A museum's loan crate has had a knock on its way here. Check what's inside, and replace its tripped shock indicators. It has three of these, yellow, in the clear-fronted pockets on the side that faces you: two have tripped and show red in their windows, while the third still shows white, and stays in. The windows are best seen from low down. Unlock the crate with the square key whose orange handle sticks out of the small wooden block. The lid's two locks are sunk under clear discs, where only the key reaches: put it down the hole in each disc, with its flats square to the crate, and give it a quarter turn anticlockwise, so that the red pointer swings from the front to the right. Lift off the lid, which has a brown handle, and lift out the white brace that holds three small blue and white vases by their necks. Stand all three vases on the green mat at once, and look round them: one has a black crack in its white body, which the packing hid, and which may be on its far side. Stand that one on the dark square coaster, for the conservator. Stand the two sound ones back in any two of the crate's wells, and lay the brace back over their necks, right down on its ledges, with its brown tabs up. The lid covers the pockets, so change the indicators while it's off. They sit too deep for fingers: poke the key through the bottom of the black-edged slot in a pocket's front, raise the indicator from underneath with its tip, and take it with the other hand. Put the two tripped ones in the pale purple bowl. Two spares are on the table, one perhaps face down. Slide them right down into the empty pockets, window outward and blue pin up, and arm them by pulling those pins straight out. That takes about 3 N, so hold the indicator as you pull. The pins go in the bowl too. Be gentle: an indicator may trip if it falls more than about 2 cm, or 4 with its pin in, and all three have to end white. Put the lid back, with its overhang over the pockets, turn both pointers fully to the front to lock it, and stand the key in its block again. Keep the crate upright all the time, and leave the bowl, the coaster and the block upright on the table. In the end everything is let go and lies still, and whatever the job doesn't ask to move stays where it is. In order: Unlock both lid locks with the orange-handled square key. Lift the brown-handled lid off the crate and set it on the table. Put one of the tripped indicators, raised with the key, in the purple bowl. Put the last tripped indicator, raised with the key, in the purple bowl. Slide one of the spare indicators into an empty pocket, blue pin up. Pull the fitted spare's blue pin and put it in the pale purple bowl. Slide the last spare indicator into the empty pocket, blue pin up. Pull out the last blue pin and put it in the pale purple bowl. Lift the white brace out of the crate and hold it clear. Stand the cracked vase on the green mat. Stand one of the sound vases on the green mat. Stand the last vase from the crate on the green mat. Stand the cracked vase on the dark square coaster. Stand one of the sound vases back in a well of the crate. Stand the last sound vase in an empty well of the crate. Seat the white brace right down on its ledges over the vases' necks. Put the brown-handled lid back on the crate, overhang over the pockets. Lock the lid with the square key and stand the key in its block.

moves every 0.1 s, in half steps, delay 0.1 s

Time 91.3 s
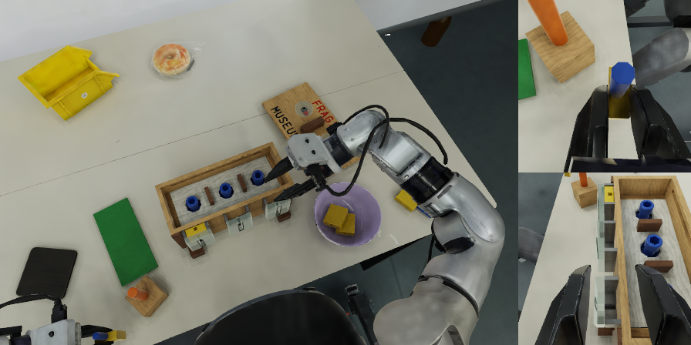C565 R501635304423552464458501591033e569612283 L436662247570570515524497403014e428599212

L496490511506500500490
L497490509506500500490
L498492510
L500496506
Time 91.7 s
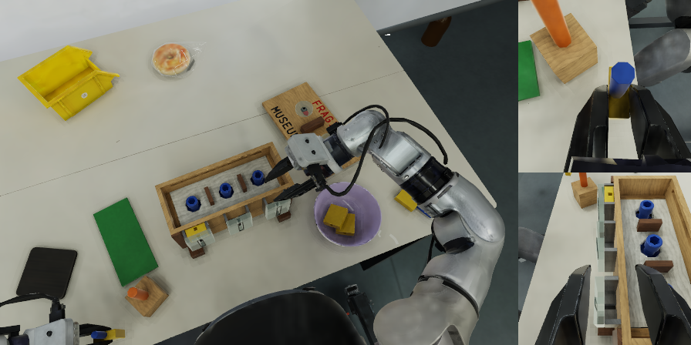C565 R501635304423552464458501591033e569612283 L436661247570569516524498403014e428599212

L499498504
hold
hold
hold
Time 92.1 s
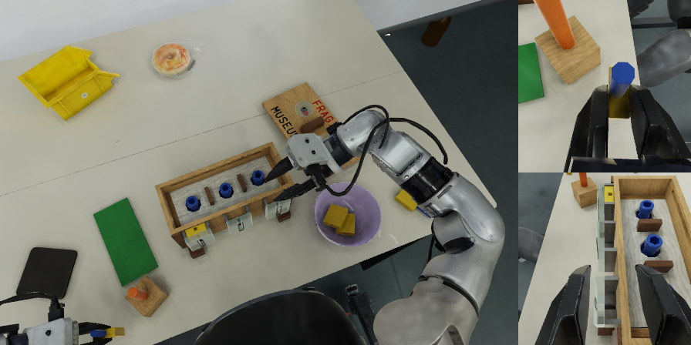C565 R501635304423552464458501591033e569612283 L436660248570569517524499403014e428599212

hold
L505490504500504500490
L512482509503506499490
L527458519504514495490
L538438525507522494490
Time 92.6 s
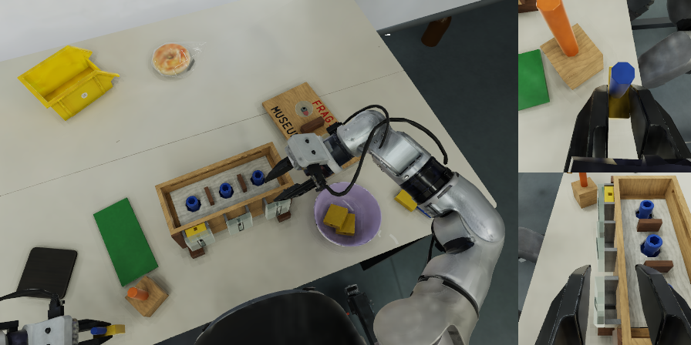C565 R501635304423552464458501591033e569612283 L437658249571569516521501402014e428598212

L553416536509528493490
L563406542510532491490
L571414556510526489490
L576428566509520488490
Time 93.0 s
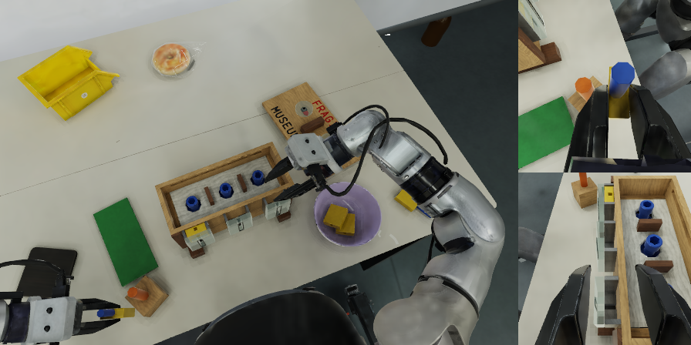C565 R501635304423552464458501591033e569612283 L446643257575565508505507400014e428594212

L581454581506508489490
L584470590504500489490
L583486594505488491490
L582492596505482493490
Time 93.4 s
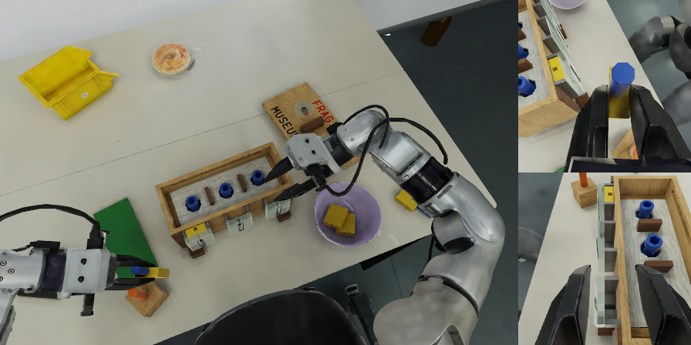C565 R501635304423552464458501591033e569612283 L460635272580559508501512401014e427597219

L581496587508474496490
L581498581511468498490
L580498568515462499490
L584496563517458500490
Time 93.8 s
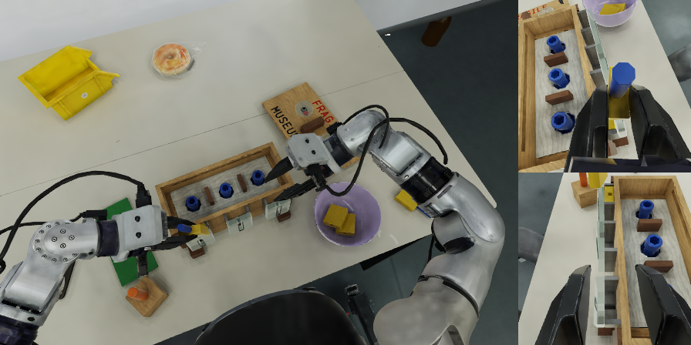C565 R501635304423552464458501591033e569612283 L474635288579555525518517403014e427600228

L573496550515462501490
L563498542513468500490
L542498530510478502490
L529494519508486501490
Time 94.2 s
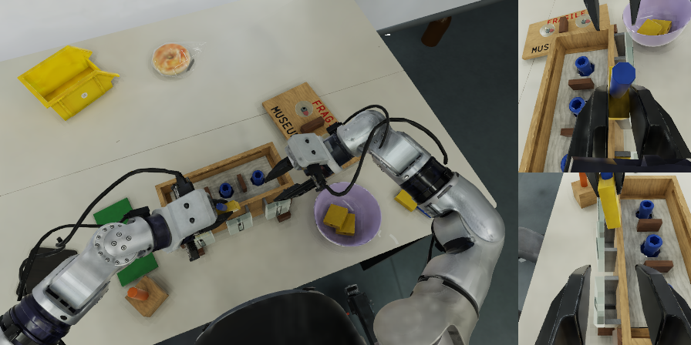C565 R501635304423552464458501591033e569612283 L486635297572553546540523411014e428602234

L516492510508494503490
L511490504506500502490
L510490502506502500490
L510490502506504500490
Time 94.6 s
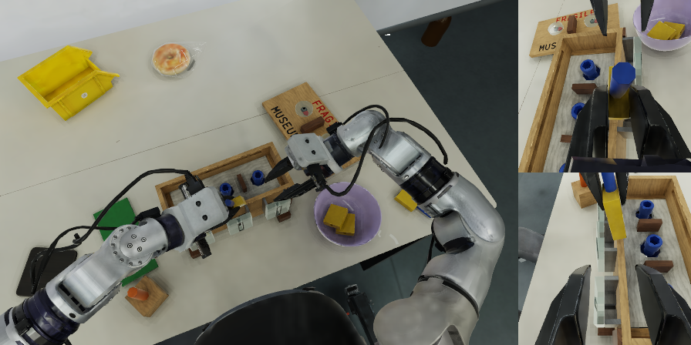C565 R501635304423552464458501591033e569612283 L488636298568553550545524414014e428603237

L510490502506504500490
L510490502506504500490
L506490500
L504492501
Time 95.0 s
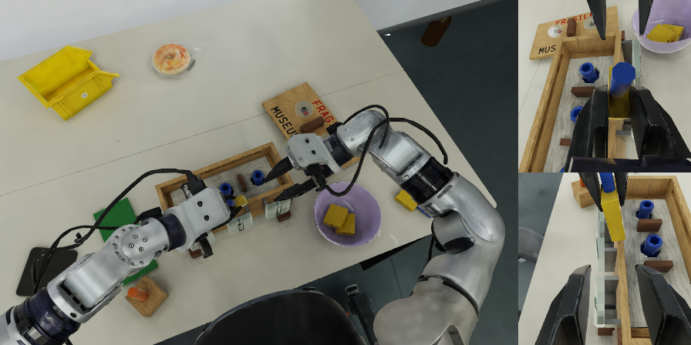C565 R501635304423552464458501591033e569612283 L489635298569552550544525414014e428603237

L502496501
hold
hold
hold
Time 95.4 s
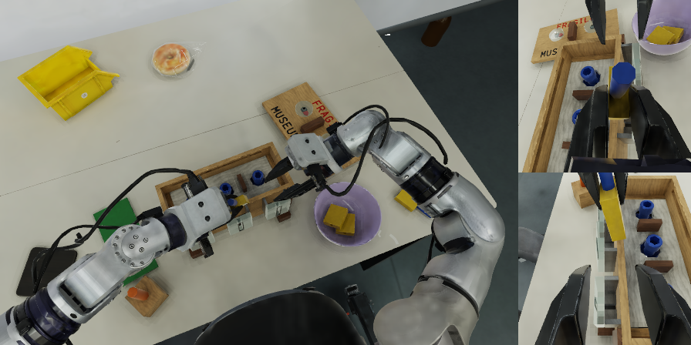C565 R501635304423552464458501591033e569612283 L489634298569551551544526414014e429603237

hold
L500502500
L500506500
L500512500
L501518498
L501518498
L501514498
